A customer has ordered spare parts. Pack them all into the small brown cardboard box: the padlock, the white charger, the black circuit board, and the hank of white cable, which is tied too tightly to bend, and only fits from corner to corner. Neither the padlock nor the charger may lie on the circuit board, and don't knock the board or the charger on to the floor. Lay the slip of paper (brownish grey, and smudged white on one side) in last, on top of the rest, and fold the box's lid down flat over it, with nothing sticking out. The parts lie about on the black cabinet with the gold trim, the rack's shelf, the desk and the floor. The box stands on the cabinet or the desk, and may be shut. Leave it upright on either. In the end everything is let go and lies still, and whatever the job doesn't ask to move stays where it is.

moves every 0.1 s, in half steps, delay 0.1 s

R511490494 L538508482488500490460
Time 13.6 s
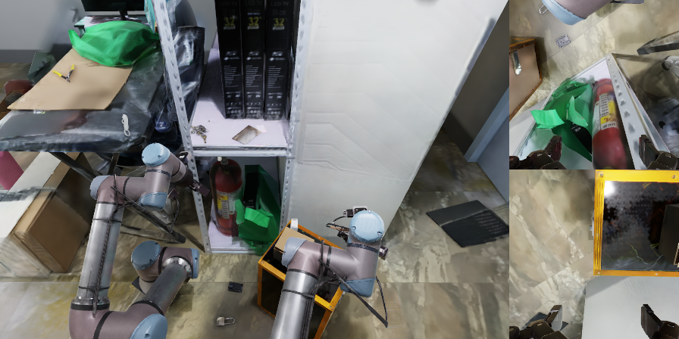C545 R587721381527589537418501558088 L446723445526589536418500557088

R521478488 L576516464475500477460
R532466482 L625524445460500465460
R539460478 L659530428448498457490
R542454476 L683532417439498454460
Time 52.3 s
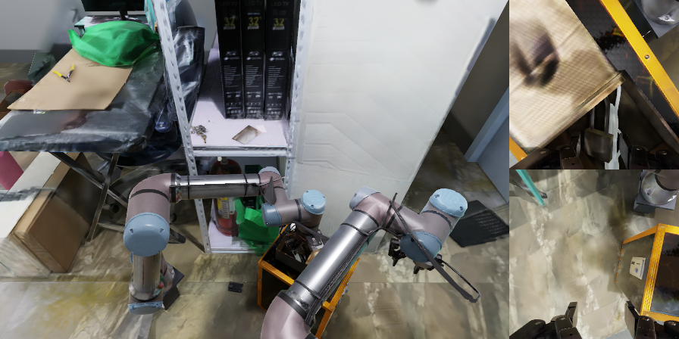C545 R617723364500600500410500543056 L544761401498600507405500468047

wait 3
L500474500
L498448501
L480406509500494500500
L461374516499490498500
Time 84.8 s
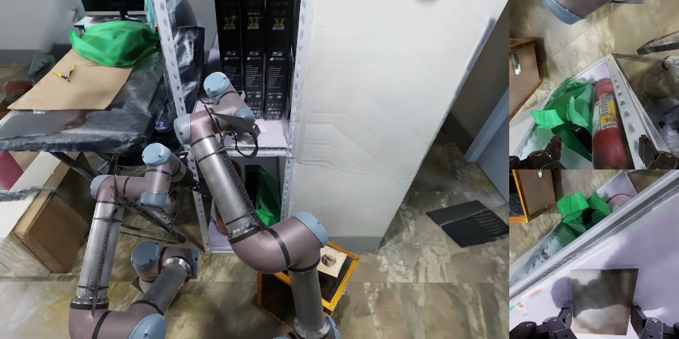C545 R494682480529588538421500561068 L446723445526590536418500558088

hold
R497498499500500500490
R497498499500500500490
R497498499500500500490
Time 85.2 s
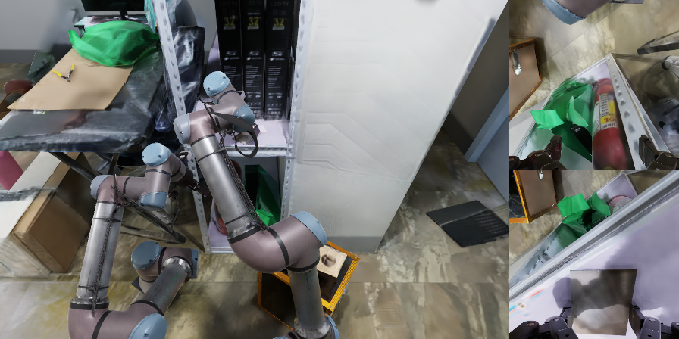C545 R494681480529588538421500561065 L446723445526590536418500558088

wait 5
R500502500
R501504502
R501504502
R500500500
R500500500
hold
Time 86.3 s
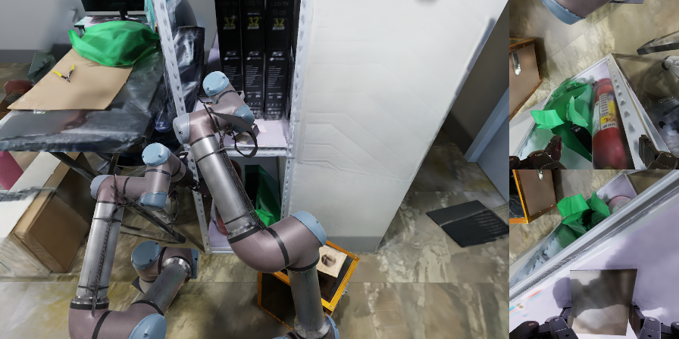C545 R494682480529588538421500561065 L446723445526590536418500558088

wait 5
R499490492
R499478485
R504460469499496503490
R507444455498494505490
R528442429490476514490
R547438407483460523490
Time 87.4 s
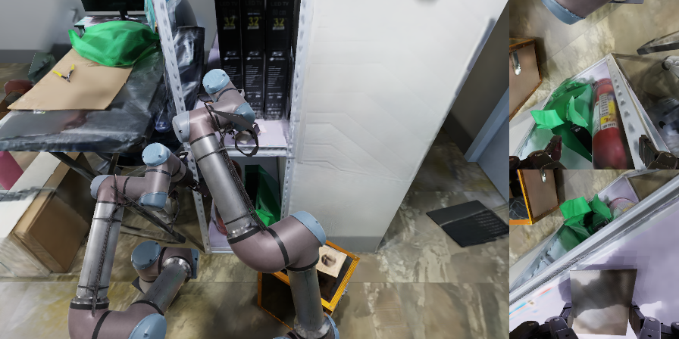C545 R494678477528589537420500560065 L446723445526590536418500558088

R565448385477444530490
R575460371472432534490
R572482364472422534490
R570496356475416530490
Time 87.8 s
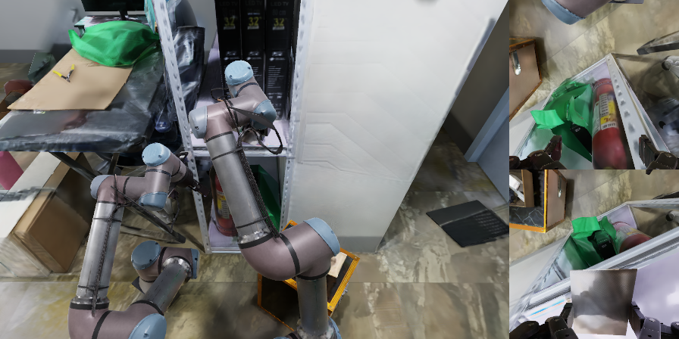C545 R501672464511594532410496543065 L446723445526590536418500558088

R568530357477412525490
R566556357481408519490
R569590361488408513490
R573614361494408508490
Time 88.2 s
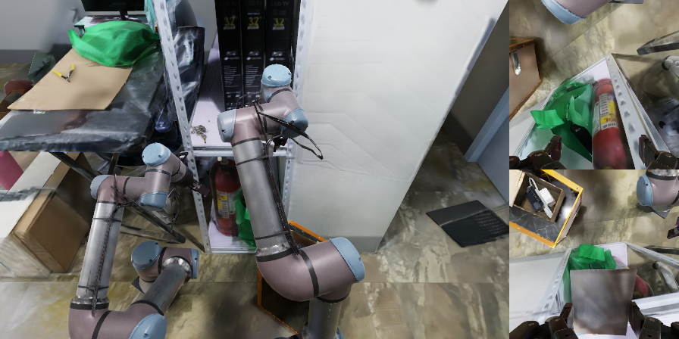C545 R510676445489597520401488504065 L446723445526590536418500558088

R577632364501410504490
R577644366507412502490
R578652368513416500490
R577656370516418498490
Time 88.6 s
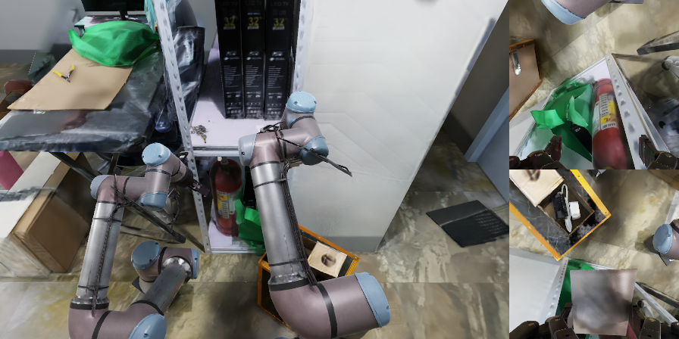C545 R518689431481597515405486471065 L446723445526590536418500558088

R576660373518420498490
R574662376520422497490
R571666379520426497490
R568670382522430496490
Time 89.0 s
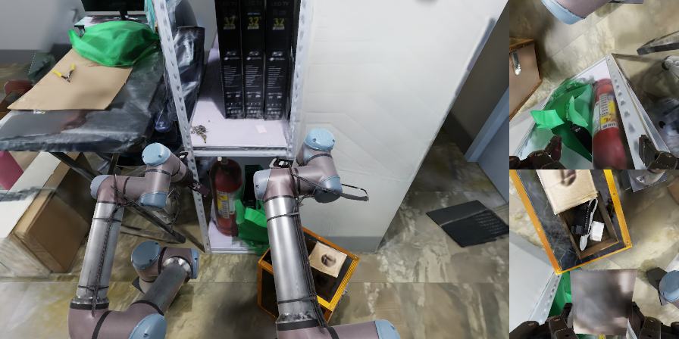C545 R527708415477596514420490440065 L446723445526590536418500558088

R558668396520438495490
R550664408518446496490
R537644431514460497490
R526624453510472499490
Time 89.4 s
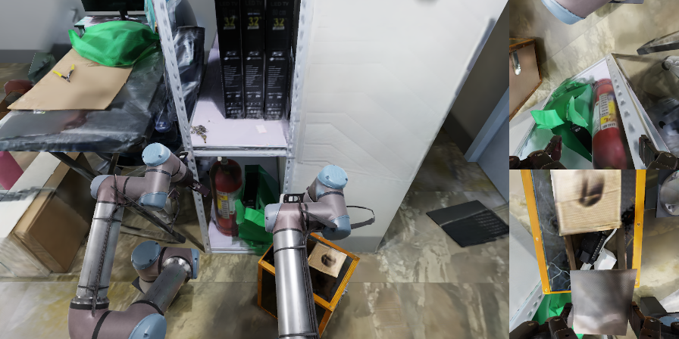C545 R535729402475595515439497421065 L446723445526590536418500558088

R515586471506482500490
R510554486504490499490
R506528494
R504512499
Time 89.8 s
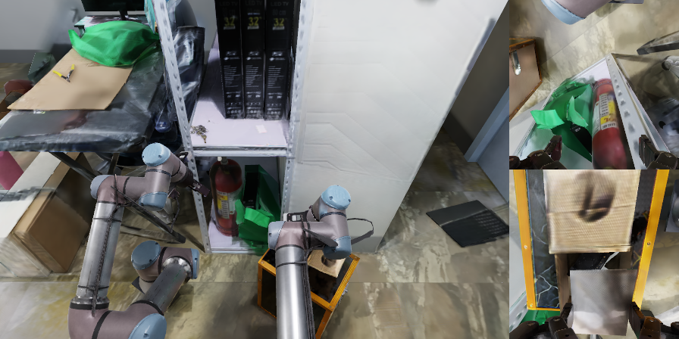C545 R537740398474595516447499415065 L446723445526590536418500558088

R502504499
hold
hold
hold
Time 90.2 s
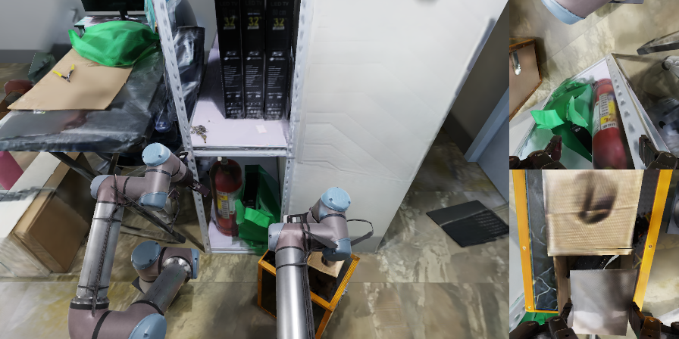C545 R537742397474595516447500415065 L446723445526590536418500558088

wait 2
R498512501499500496490
R496526501495498491490
R492538501494498489490
R490544501492496488490
R490542501495498491490
R490540501495498493490
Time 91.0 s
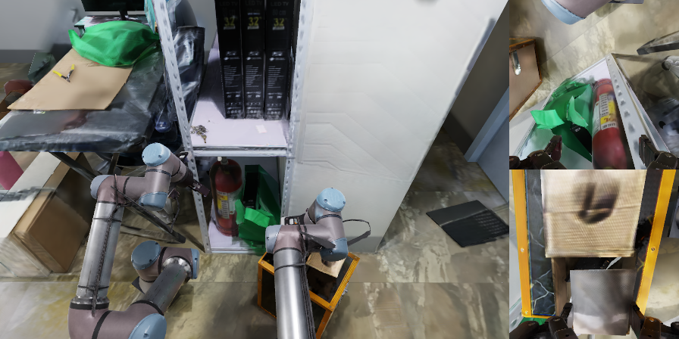C545 R537745398478596514448500415065 L446723445526590536418500558088

R487530500
R485522499
R485512499
R485506499
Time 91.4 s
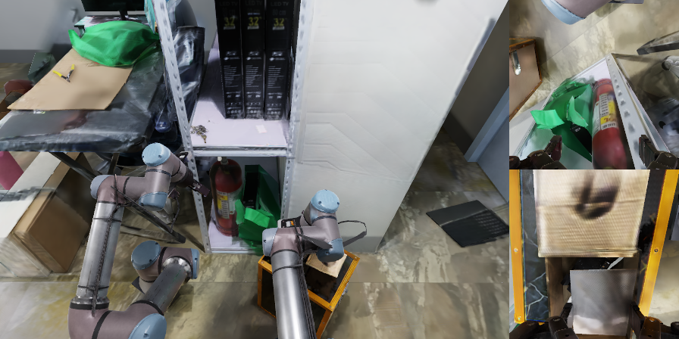C545 R535749398480597513449500414065 L446723445526590536418500558088

R489504498
R491502499
R496502499500500500514
R497502499501500502511
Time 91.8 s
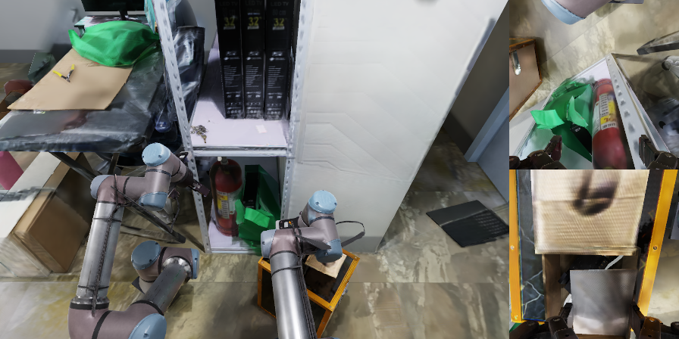C545 R534750397480597513449500414065 L446723445526590536418500558088

R497502499501500502511
R499502498500500500511
R500500500500500500507
hold
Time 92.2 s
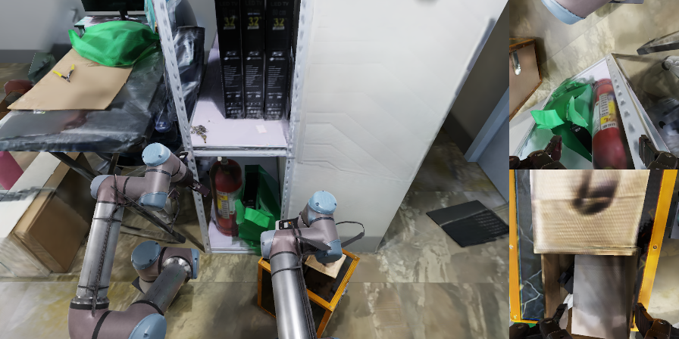C545 R534750397479597513449500414076 L446723445526590536418500558088

hold
hold
hold
hold
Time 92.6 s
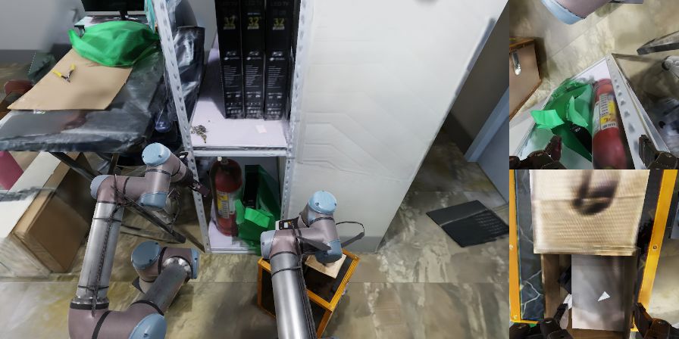C545 R534750397480597513449500414076 L446723445526590536418500558088

R508474499
R518450496
R549438478505500509460
R579434461509500518460
R609438444514502527460
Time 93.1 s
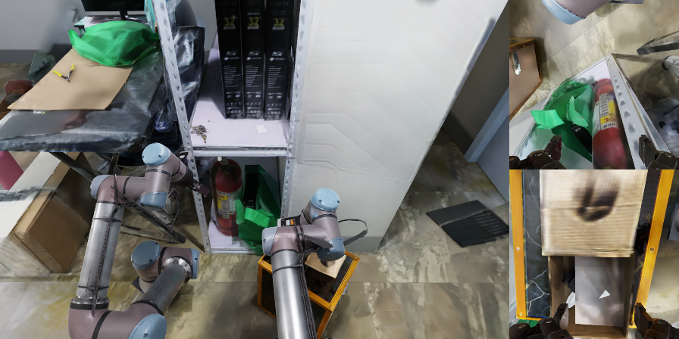C545 R536745397479597513449500414076 L446723445526590536418500558088

R633440431518502532490
R650448421521502535460
R663454414524502536460
R668470412526502537464
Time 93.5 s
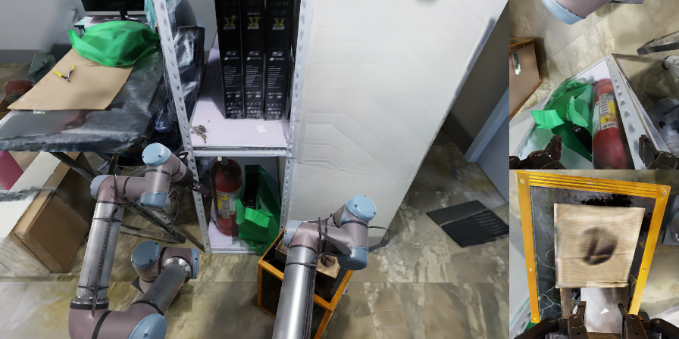C545 R554738388466592520448499414036 L446723445526590536418500558088

R672482411526502537464
R659516417526502537472
R644546423525502535486
R593574450520502527500
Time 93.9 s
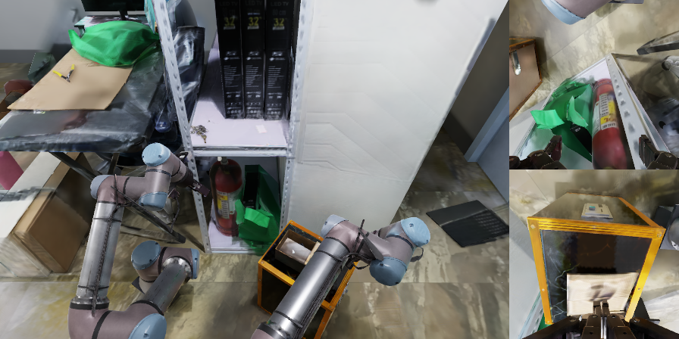C545 R571736379454584527448499414002 L446723445526590536418500558088

R546594475514500521500
R496588501508500512500
R463576522505500507500
R449542529
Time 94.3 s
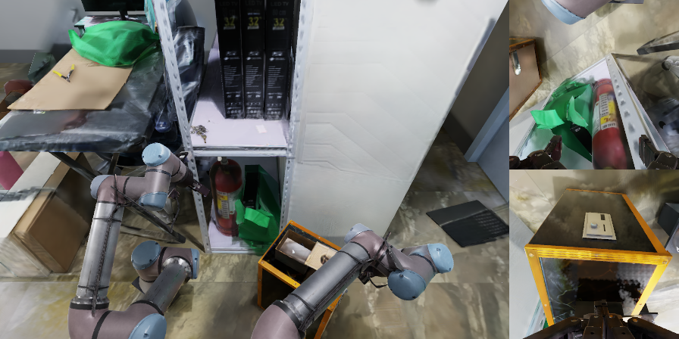C545 R579746375446577533448500415000 L446723445526590536418500558088

R444510533499500498500
R453470528498500494500
R461440522497500491500
R463418522494500489500
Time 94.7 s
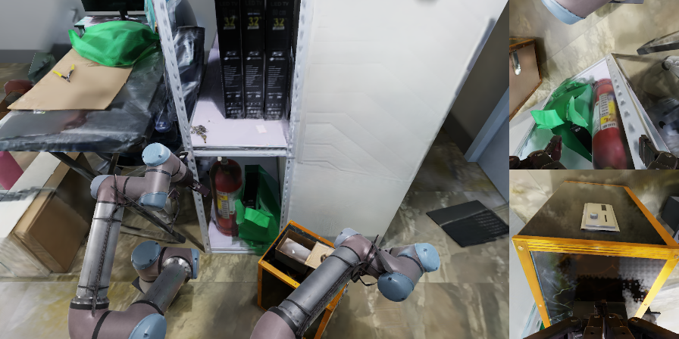C545 R573748379446577533448500415000 L446723445526590536418500558088

R461402522493500486500
R448400532490500484500
R435400538489500483500
R419414548489500483500
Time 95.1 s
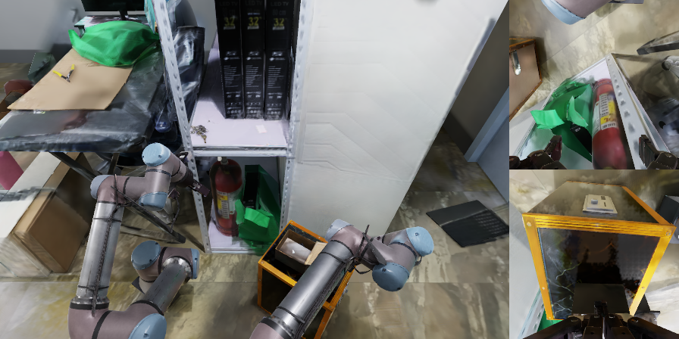C545 R568738382450581530448500415000 L446723445526590536418500558088

R407426555489500481500
R396448561489500481500
R389464565490500478500
R386490568490500478500
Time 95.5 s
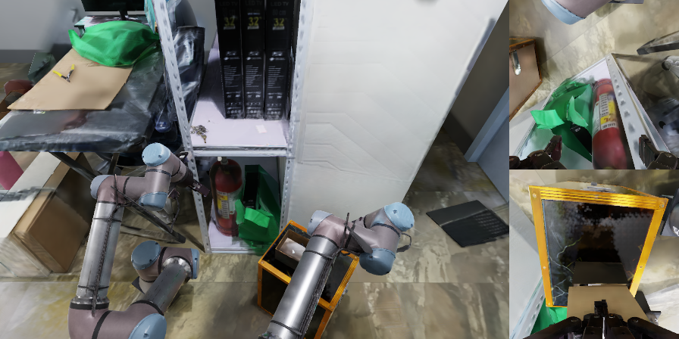C545 R558729388457586525448499414000 L446723445526590536418500558088

R386510568490500478500
R393536564488500479500
R400554559488502479500
R414568550489502481500
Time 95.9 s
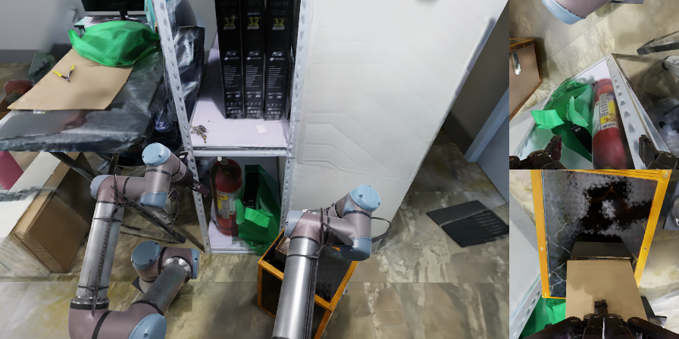C545 R543730397466592520448500414000 L446723445526590536418500558088

R426578543489500481500
R442580534491500482500
R456580524492500484500
R470572517493500486500
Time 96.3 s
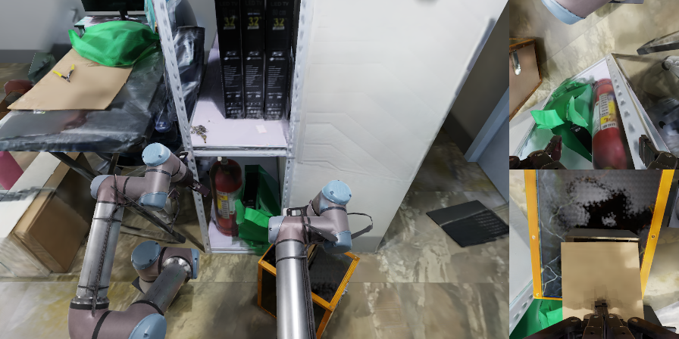C545 R535739402473595516448500415000 L446723445526590536418500558088

R479564512493500487500
R487552507495500491500
R491542505495500493500
R494532502
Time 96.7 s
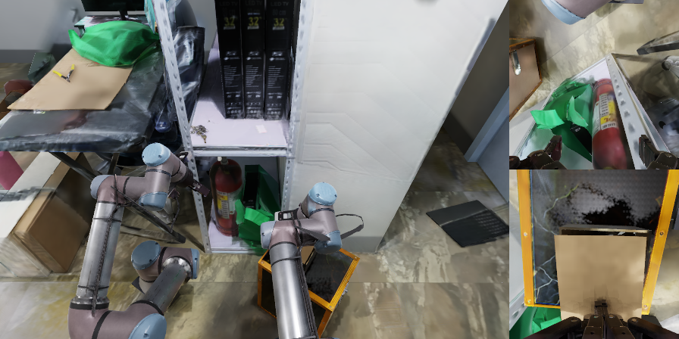C545 R532746403478596514448500415000 L446723445526590536418500558088

R496526501
R498518501
R500512500
R500508500
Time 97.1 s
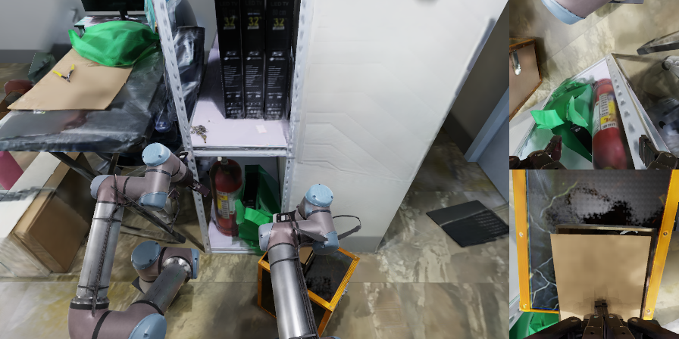C545 R532749404479597513448500415000 L446723445526590536418500558088

R500506500
R500504500
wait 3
R505476496
R512448492501500504500
R540432475510500516540
R564426460516500528540
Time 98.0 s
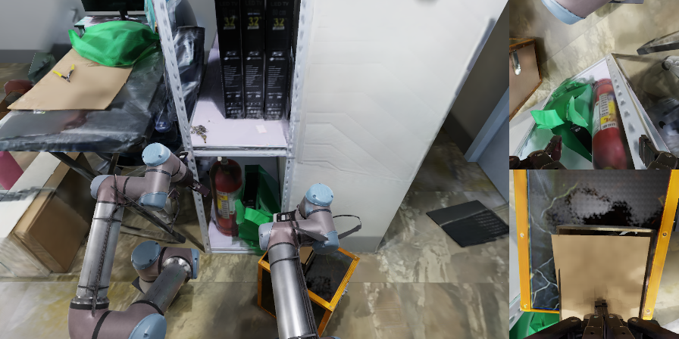C545 R533746403478597513448500415000 L446723445526590536418500558088

R585428446524500536540
R597432440526500542540
R599436439528500543540
R599440439528500543540
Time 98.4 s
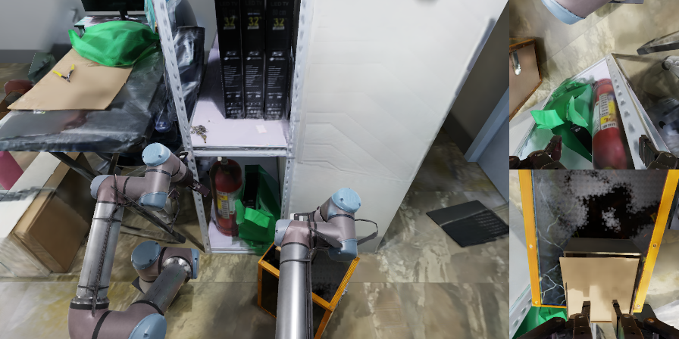C545 R541739398466592520448499415033 L446723445526590536418500558088

R596444442527500541540
R594446443527502541540
R590448444527502539539
R587448447524502538526
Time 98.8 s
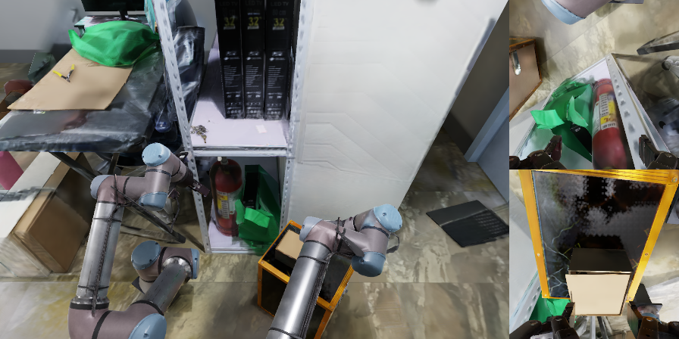C545 R553732390450582529448499414069 L446723445526590536418500558088

R565460462518502527512
R544472474513502519507
R525484487508502510500
R513492493504500505500
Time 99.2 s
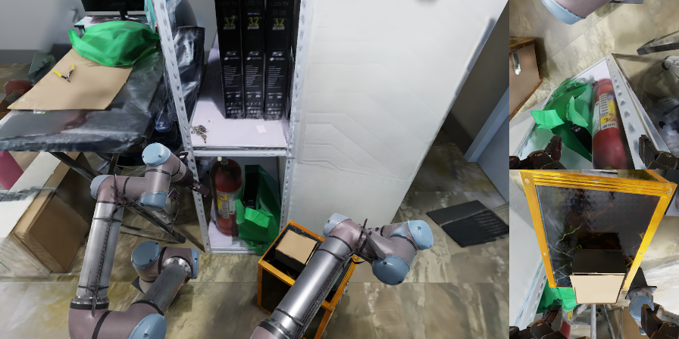C545 R561727385441572536448500415088 L446723445526590536418500558088

R508496497
hold
hold
hold
